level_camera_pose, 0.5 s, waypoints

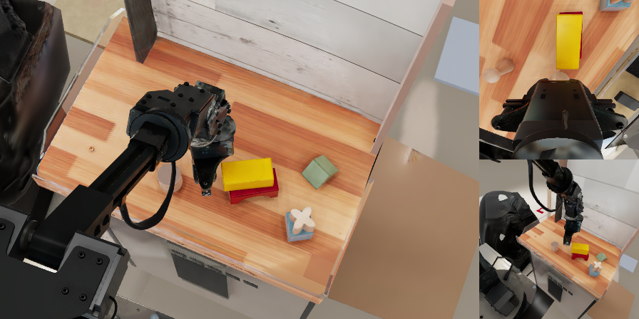R -42 792 285, 1 100 -1, 12 -1 -99, 28. Camera 867, 0 94 34, 100 0 0
R489698321501600499512499401028

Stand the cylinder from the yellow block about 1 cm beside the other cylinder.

R489704322500600500511500401017
